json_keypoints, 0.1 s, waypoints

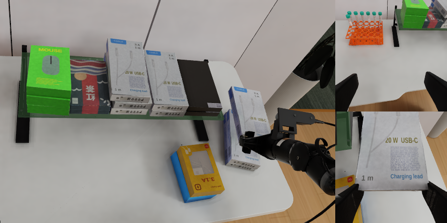R 259 -379 162, 61 -15 -78, -23 -97 1, 85. L 101 293 267, 84 -13 -53, -12 -99 6, 100. Camera -110 200 859, 52 -38 -76, -25 -92 29
{"right": {"points": [185.6, -360.7, 255.7, 271.2, -327.9, 162.1, 246.5, -430.3, 162.8]}, "left": {"points": [1.0, 309.1, 330.7, 94.5, 234.0, 270.6, 108.4, 352.8, 263.3]}}

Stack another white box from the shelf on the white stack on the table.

{"right": {"points": [180.6, -374.6, 194.7, 269.4, -356.1, 104.1, 241.4, -441.8, 104.0]}, "left": {"points": [1.0, 309.1, 330.7, 94.5, 233.9, 270.7, 108.5, 352.6, 263.3]}}
